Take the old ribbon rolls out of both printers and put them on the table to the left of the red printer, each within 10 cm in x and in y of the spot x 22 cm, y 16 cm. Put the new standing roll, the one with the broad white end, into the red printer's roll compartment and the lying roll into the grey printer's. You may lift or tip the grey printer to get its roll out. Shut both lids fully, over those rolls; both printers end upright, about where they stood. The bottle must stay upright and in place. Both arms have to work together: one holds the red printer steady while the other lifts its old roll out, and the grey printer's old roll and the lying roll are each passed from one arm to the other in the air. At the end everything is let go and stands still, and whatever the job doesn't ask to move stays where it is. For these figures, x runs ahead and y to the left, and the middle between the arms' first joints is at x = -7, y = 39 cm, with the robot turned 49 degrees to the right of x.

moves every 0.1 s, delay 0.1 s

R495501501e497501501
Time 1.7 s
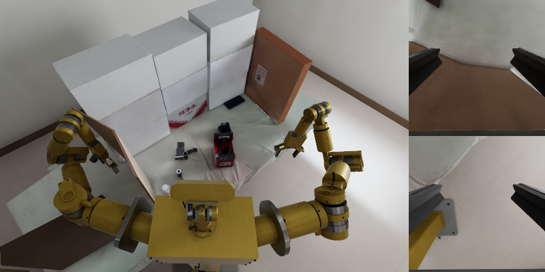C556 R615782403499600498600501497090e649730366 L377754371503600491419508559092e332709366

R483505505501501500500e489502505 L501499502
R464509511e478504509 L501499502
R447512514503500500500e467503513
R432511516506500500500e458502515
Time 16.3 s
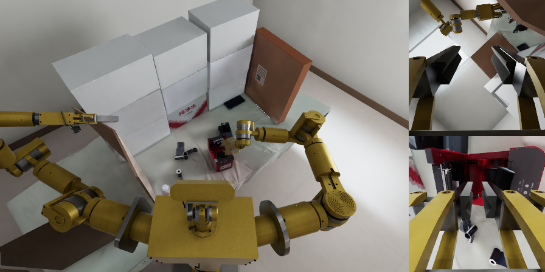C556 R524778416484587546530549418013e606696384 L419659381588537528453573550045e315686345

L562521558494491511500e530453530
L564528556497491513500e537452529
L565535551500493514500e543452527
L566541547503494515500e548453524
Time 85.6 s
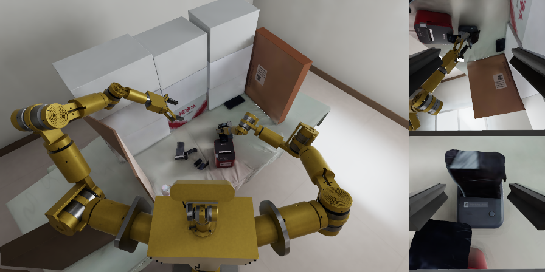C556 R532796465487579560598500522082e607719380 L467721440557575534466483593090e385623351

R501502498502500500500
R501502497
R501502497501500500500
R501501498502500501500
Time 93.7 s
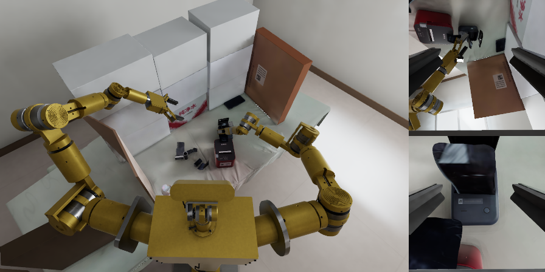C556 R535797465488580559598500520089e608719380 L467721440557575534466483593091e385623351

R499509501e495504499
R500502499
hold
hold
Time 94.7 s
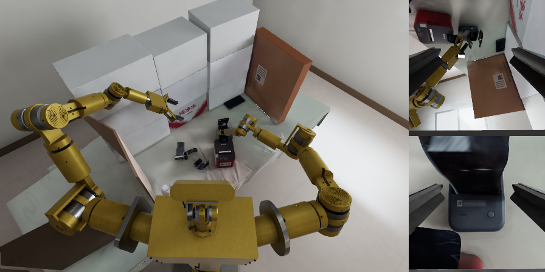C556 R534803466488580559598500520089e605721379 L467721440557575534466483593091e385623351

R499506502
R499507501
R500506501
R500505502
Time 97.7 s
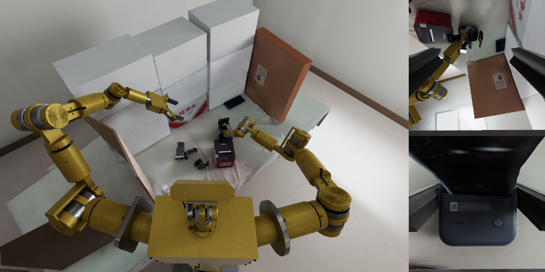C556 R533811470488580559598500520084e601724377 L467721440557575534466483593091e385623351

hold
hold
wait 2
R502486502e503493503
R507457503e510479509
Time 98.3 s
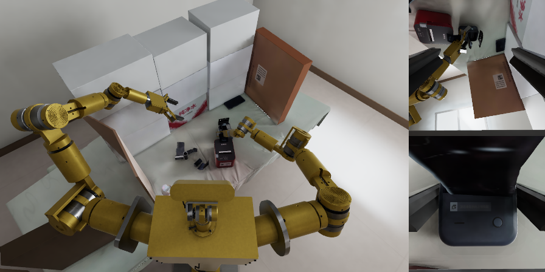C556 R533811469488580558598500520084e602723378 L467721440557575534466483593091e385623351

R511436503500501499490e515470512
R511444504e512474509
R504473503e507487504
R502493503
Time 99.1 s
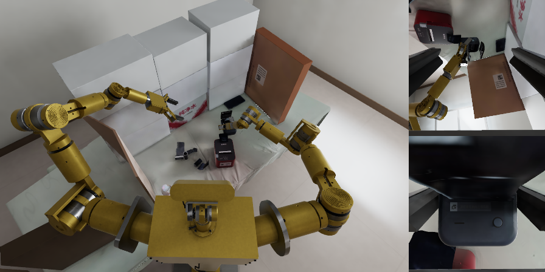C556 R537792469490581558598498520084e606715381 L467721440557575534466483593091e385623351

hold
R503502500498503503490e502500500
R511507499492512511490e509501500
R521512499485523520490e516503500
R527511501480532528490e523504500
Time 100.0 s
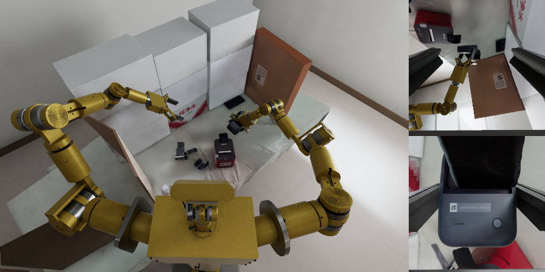C556 R548792470467587537568549445084e620716380 L467721440557575534466483593091e385623351

R525478520487527525490e522501497
R518486514493516515490e515501497
R508495505498505505490e506500499
R503500501
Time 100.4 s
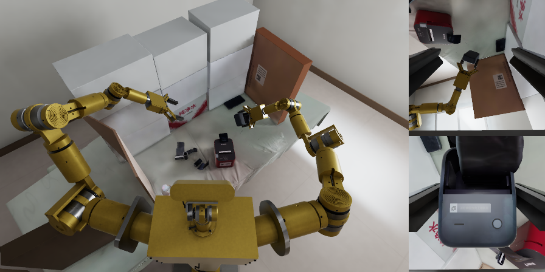C556 R557785477453580537529554421084e627716379 L467721440557575534466483593091e385623351

hold
hold
hold
hold
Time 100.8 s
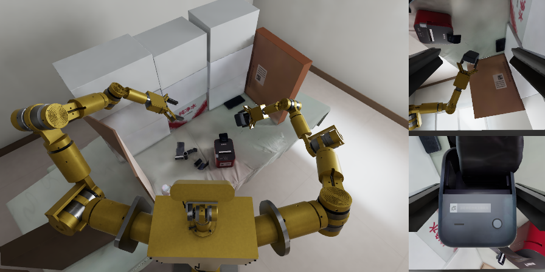C556 R557786477453580537528553420084e628717379 L467721440557575534466483593091e385623351

R498501499499502502490e502502499
R494504498497506507490e506508496
R491508496494510513490e511516492
R490511493491514519490e515523488
R493512493489517522490e520527484
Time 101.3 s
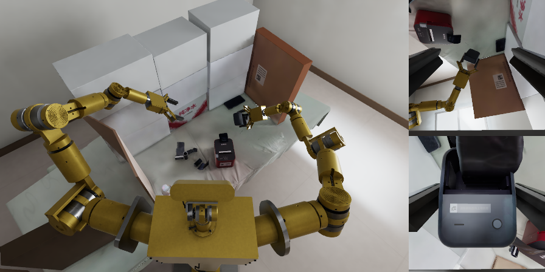C556 R553785477445574539509552415084e631720377 L467721440557575534466483593091e385623351

R499514492486519524490e522527481
R504513493484521525490e523526479
R511513493484521523490e523524477
R515512494484519521490e522521478
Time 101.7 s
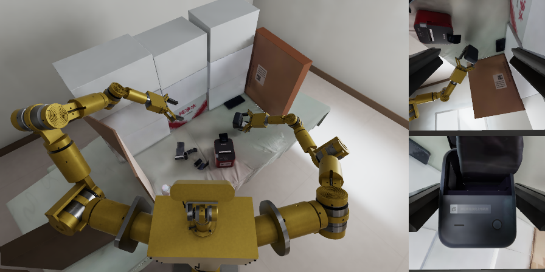C556 R551788475432558544466528410084e639731369 L467721440557575534466483593091e385623351

R518512495486517518490e518516481
R516510497489513514490e515512484
R511508496493507507490e509506491
R505504499497503502490e504502496
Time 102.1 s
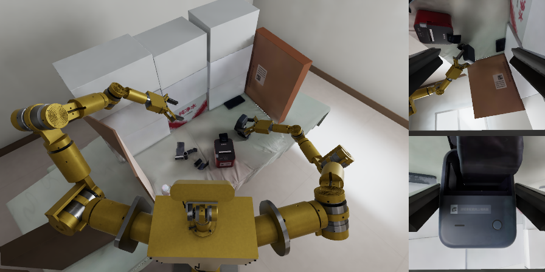C556 R557792473429549550442500418084e646738362 L467721440557575534466483593091e385623351

hold
hold
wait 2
R499500499501499501490e499503498
R497500497502499503490e497509496
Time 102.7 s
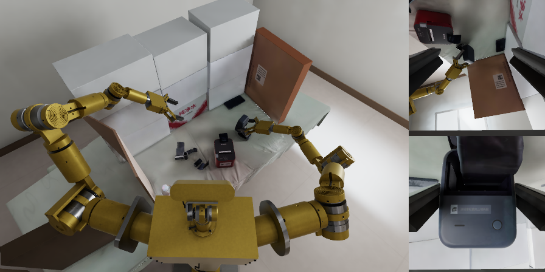C556 R558792473429549551441498419084e646739361 L467721440557575534466483593091e385623351

R496501496502499506490e494515492
R496502494504498509490e491520489
R500502495505499510490e490523487
R505504495506500509490e490524485
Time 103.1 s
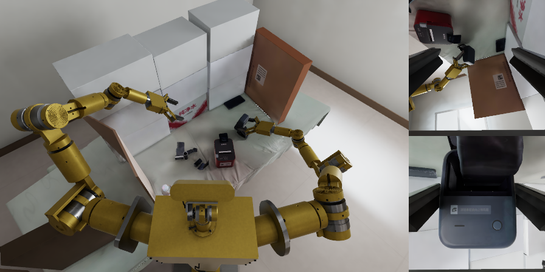C556 R557790473424538552443499418084e644744357 L467721440557575534466483593091e385623351

R509503497506502508490e491522485
R511504498504503507490e493517486
R509504499503502504490e496510491
R503502499e498504496
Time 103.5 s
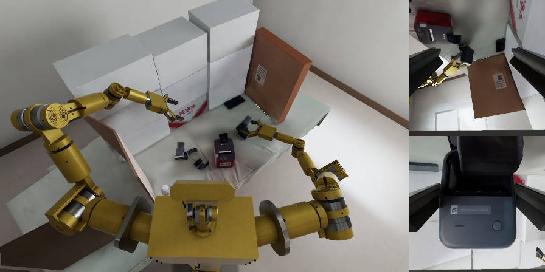C556 R561792471422526557441499419084e641752352 L467721440557575534466483593091e385623351

hold
hold
hold
hold
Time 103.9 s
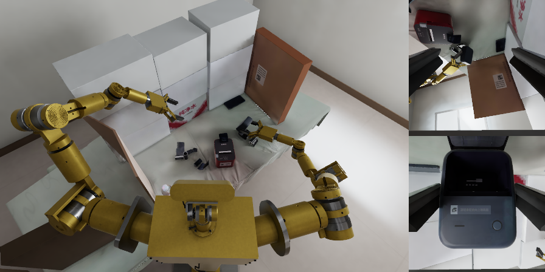C556 R562792471422526557441499420084e641753351 L467721440557575534466483593091e385623351

hold
hold
hold
hold
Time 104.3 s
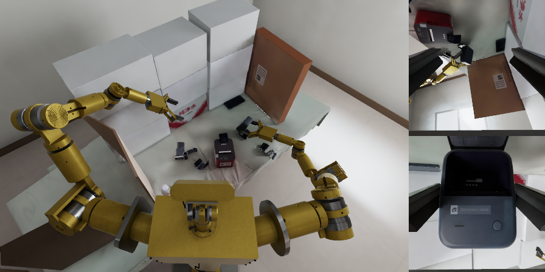C556 R562792471422525557441499420084e641753351 L467721440557575534466483593091e385623351

hold
hold
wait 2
R498499500501499499490e499499501
R494497500503497496490e497497505
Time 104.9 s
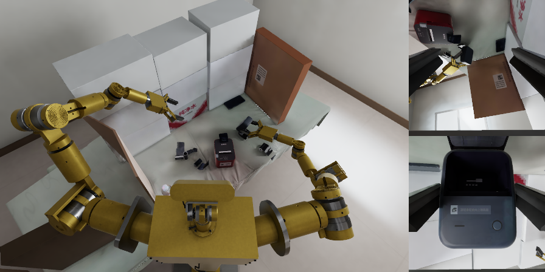C556 R561792471422525557441499419084e641752352 L467721440557575534466483593091e385623351

R488495501506494493490e494493511
R483491502510491489490e491489516
R480488503512489486490e490485520
R480488504514487484490e488481524
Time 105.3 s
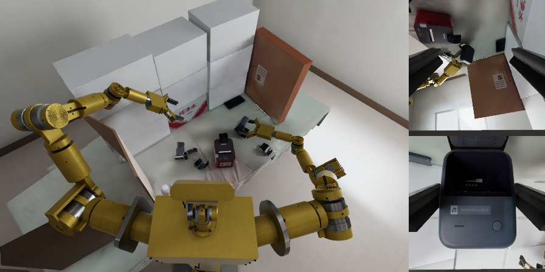C556 R556791471420531551452516414084e638749356 L467721440557575534466483593091e385623351

R482488504515485481490e486477526
R485488505515484480490e485474527
R491487507515484479490e485471526
R497487507514485478490e487469524
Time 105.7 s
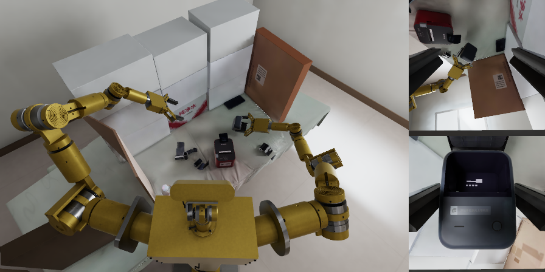C556 R549789471421546539483545413084e633740366 L467721440557575534466483593091e385623351

R503488507513485479490e488468522
R508487508512486480490e487467520
R512485509510488481490e489468517
R516485508509489482490e490469515
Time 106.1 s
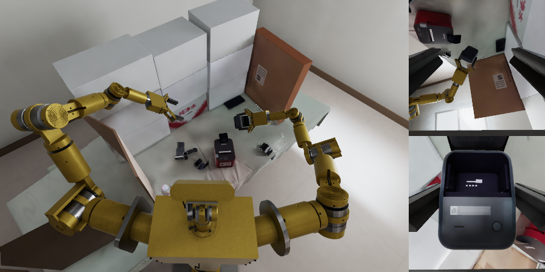C556 R552787473431565532520559422084e628727375 L467721440557575534466483593091e385623351

R517486507508490484490e492472511
R516487506506492487490e493476509
R512489505503495491490e495482506
R506492503502498495490e497489503
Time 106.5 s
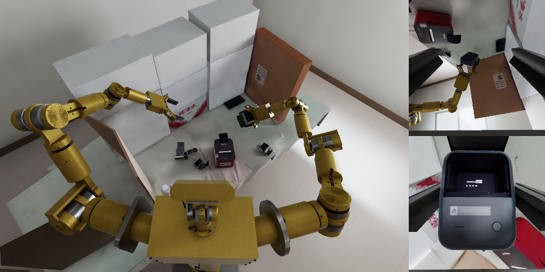C556 R560783475443577529545559433084e625717380 L467721440557575534466483593091e385623351

R501495502e501497501
hold
hold
hold
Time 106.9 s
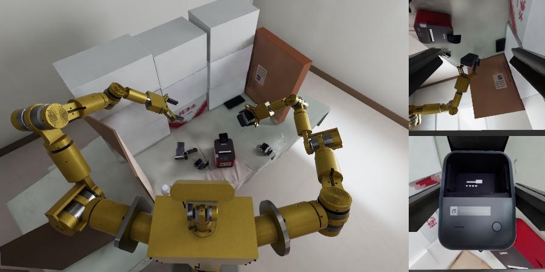C556 R560781475445578529547558434084e624715381 L467721440557575534466483593091e385623351

hold
R499507498501498496490e497500500
R495523491504491487490e491504500
R489539485509483476490e483510499
R481544484514477469490e477514497
R474539486519471466490e473516496
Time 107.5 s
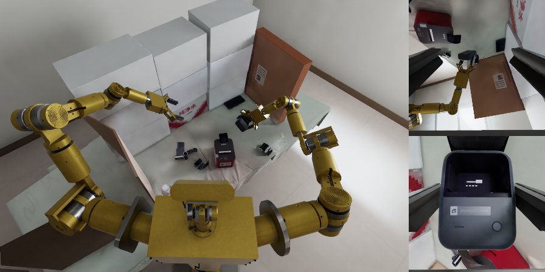C556 R559792472462588530572548449084e619717381 L467721440557575534466483593091e385623351

R465527490523468467490e472516495
R455512493524468471490e472515494
R450500493522470476490e474512494
R451493492518476483490e479509495
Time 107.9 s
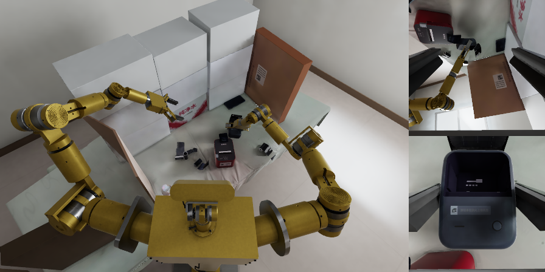C556 R545802469488587548599513501084e609723379 L467721440557575534466483593091e385623351

R466494493512485491490e488506496
R485498495504494497490e496503498
R497500498
hold
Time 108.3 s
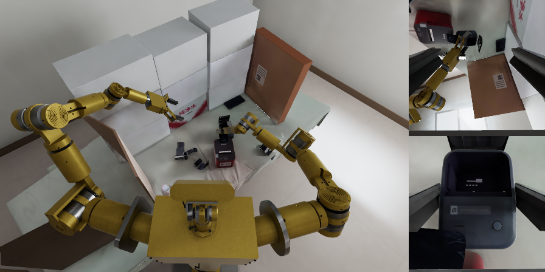C556 R533800467488581558598500521084e603726377 L467721440557575534466483593091e385623351

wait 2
R500511502e498505498
R499530504502500499490e494514493
R499535501502500498490e493515492
R499521496e496508496
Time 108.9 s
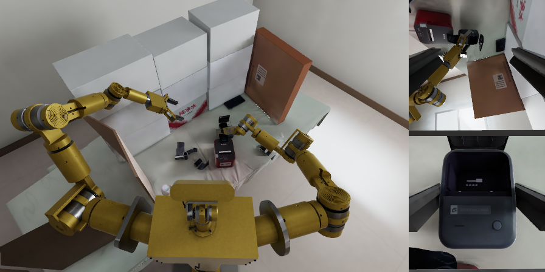C556 R534806469489579560598498520084e602727376 L467721440557575534466483593091e385623351

R498506497
hold
hold
hold
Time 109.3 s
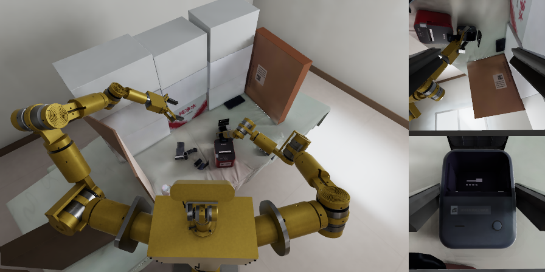C556 R533810468490580560598497521084e601730375 L467721440557575534466483593091e385623351

R500500500500500500514
R500500500500500500508
R500500500500500500507
hold
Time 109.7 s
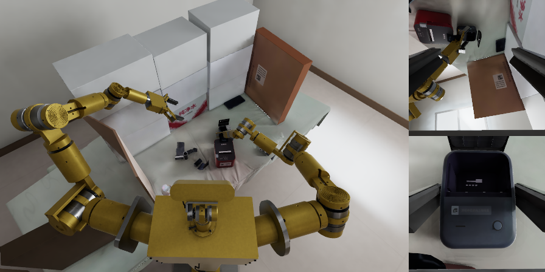C556 R533810468490580560598497521087e601730375 L467721440557575534466483593091e385623351

hold
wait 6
R500495498
R500489495499499501500
R501486496
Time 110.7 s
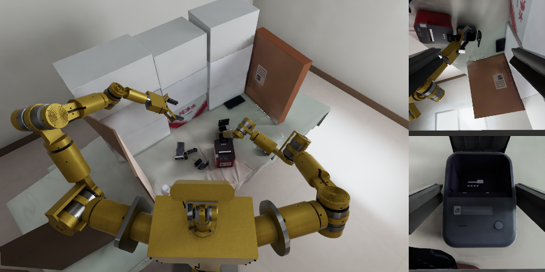C556 R532809467489580560598498521089e601729375 L467721440557575534466483593091e385623351

R503490499
R501490498
R501488496499500501500
R501486496
